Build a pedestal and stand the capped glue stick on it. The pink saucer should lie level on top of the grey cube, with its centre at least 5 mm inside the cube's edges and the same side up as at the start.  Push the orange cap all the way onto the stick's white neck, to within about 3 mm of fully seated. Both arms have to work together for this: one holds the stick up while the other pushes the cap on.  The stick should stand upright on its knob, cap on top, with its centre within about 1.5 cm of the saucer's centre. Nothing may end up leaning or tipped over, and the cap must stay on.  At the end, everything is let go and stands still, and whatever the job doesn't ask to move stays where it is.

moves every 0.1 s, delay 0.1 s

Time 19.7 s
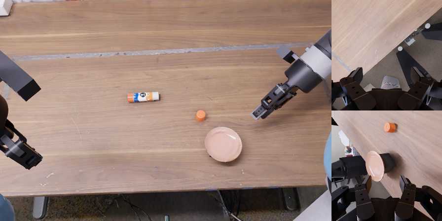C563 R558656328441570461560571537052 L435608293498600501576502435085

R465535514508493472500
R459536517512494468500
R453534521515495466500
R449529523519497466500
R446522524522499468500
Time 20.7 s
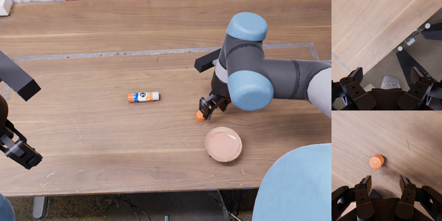C563 R533672340493599488583512554052 L435608293498600501576502435085

R477497505511502494500
R486497502507501497500
R492498500504500498500
R496498499
R497499498
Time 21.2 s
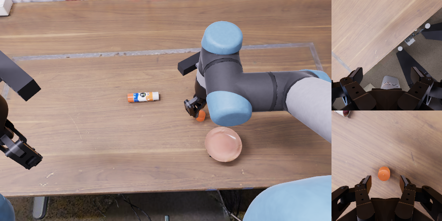C563 R526672342500600499585500553052 L435608293498600501576502435085

R498499498
R499499498
hold
hold
hold
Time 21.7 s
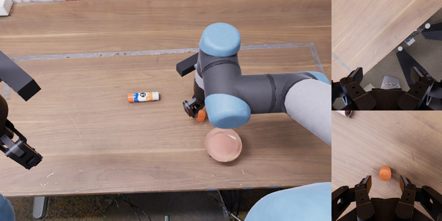C563 R525671341500600500585499553052 L435608293498600501576502435085

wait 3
R500504501
R499507501
R499507501
R499509501
R499510500
R499511500
R499512500
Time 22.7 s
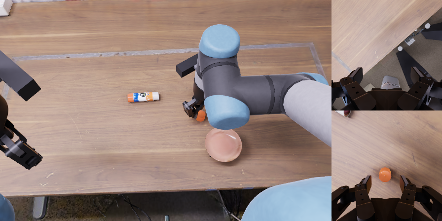C563 R525673341500600501585499553052 L435608293498600501576502435085

R499512499
R499511499
R499510499
R499509499
R499509499
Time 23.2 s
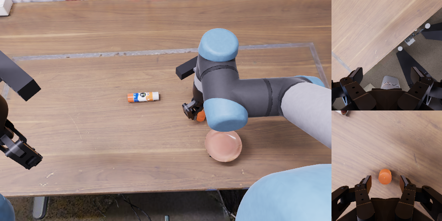C563 R525675341500600501585499553052 L435608293498600501576502435085

R500509499
R500508499
R500508500
R500507500
R500507500
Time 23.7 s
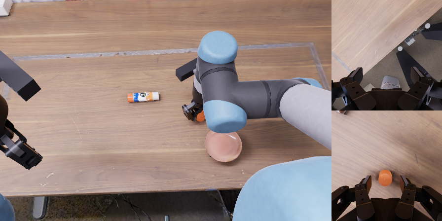C563 R525677341500600501585499553052 L435608293498600501576502435085

R500507499
R500507499
R500506499
R500506499
R500506499
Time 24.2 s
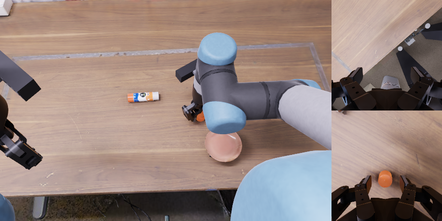C563 R525678341500600501585499553052 L435608293498600501576502435085

R500507500
R500507500
R500506500
R500505499
R500504499
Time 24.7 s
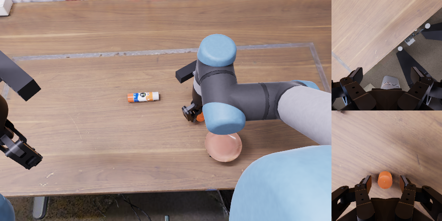C563 R525679341500600501585499553052 L435608293498600501576502435085

R500503499
R500503499
R500502500
hold
hold
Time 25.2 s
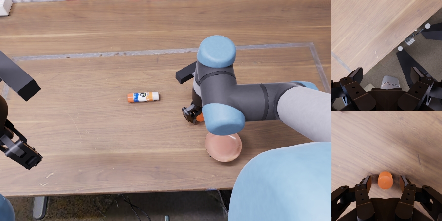C563 R525680341500600500585499553052 L435608293498600501576502435085

hold
hold
hold
R500499500500500500460
R500499500500500500460
R500499500500500500460
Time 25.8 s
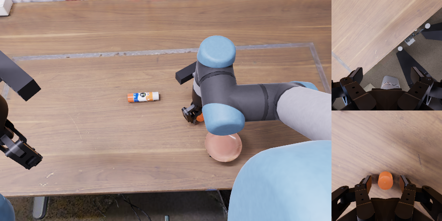C563 R525680341500600500585500553052 L435608293498600501576502435085

hold
R500499501500500500460
R500499501500500500473
R500499501500500500475
R500499501500500500475
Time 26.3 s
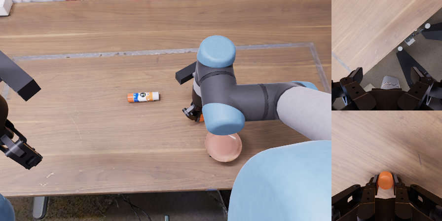C563 R525680341500600500585500553025 L435608293498600501576502435085

R500499500500500500475
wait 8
R500495500
R500489500
R504475499
R509463498
R526455493
R542450488
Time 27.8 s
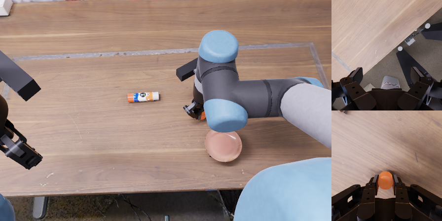C563 R526675341500600500585500553025 L435608293498600501576502435085

R556448483
R566448479
R572448476
R556461481
R557461480
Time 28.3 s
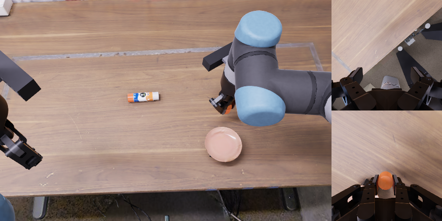C563 R542659337500600500585500553025 L435608293498600501576502435085

R554464481
R555464481
R547470484
R538476486
R525484491
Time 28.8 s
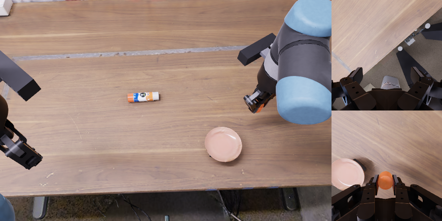C563 R559648332500600500585500553025 L435608293498600501576502435085

R515490495
R508495498
R504497499
R502499500
hold
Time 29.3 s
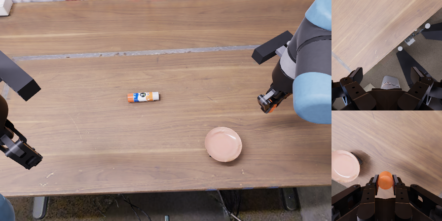C563 R564645330500600500585500553025 L435608293498600501576502435085

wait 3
L502501504500501500500
L507503514499504502500
L515507530498508504500
L525514549497513507500
L536523568496518509500
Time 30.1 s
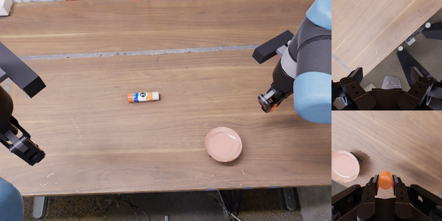C563 R564645330500600500585500553025 L436609296497600501574503433085

L548535585495523511500
L559549597494528513500
L549542578496523510500
L556555581495525511500
L562568582494526512500
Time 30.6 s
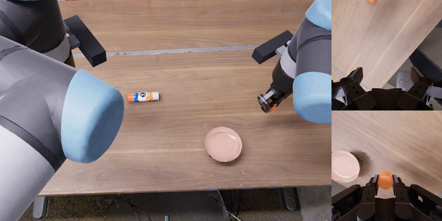C563 R564645330500600500585500553025 L449619320486599497557506418085

L551557564495521510500
L558571568494523511500
L562583566494525512500
L566597566493527513500
L553579551494522510500
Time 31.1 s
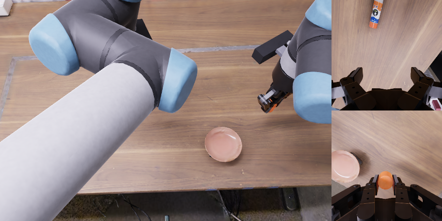C563 R564645330500600500585500553025 L465639341474597496535505406085

L551582545494521510500
L546579537495519509500
L541574531495517508500
L533561523496514506500
L522542515497510504500
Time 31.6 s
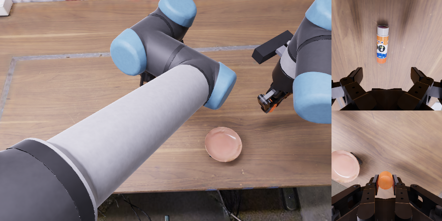C563 R564645330500600500585500553025 L480663355464593497513502401085

L514526509498506503500
L507514505499503502500
L504507502
L502503501
L502502500
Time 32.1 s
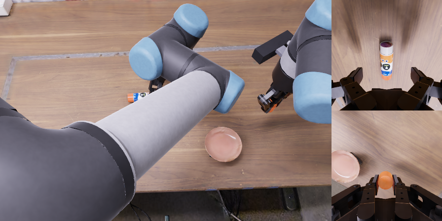C563 R564645330500600500585500553025 L484671358461592497507500400085

hold
hold
hold
hold
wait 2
L497502500500500499467
